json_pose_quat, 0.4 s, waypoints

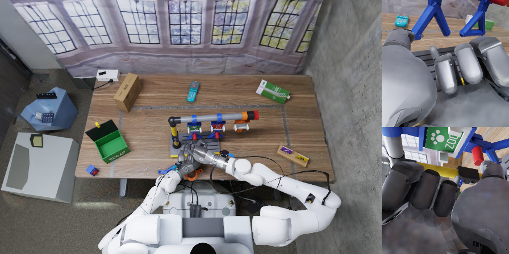R 430 25 208, 90 17 -41, 0 -92 -38, 38, tips -55 -136 239, -53 -186 239, -21 -141 139, -5 -146 136, 10 -155 126. L 460 64 107, 97 -12 21, 2 -82 -57, 33, tips -46 142 228, -48 186 228, -19 148 133, 3 148 132, 18 157 122. Camera -38 34 1387, 43 1 -90, -1 -100 -2
{"right": {"position": [0.430, 0.025, 0.208], "rotation": [0.166, -0.834, 0.102, -0.517], "gripper": 0.038, "thumb": [-0.055, -0.136, 0.239], "index": [-0.053, -0.186, 0.239], "middle": [-0.021, -0.141, 0.139], "ring": [-0.005, -0.146, 0.136], "little": [0.010, -0.155, 0.126]}, "left": {"position": [0.460, 0.064, 0.107], "rotation": [0.190, -0.584, 0.228, -0.755], "gripper": 0.033, "thumb": [-0.046, 0.142, 0.228], "index": [-0.048, 0.186, 0.228], "middle": [-0.019, 0.148, 0.133], "ring": [0.003, 0.148, 0.132], "little": [0.018, 0.157, 0.122]}}

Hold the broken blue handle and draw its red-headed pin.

{"right": {"position": [0.434, 0.031, 0.196], "rotation": [0.121, -0.860, 0.049, -0.493], "gripper": 0.037}, "left": {"rotation": [0.190, -0.584, 0.229, -0.756]}}
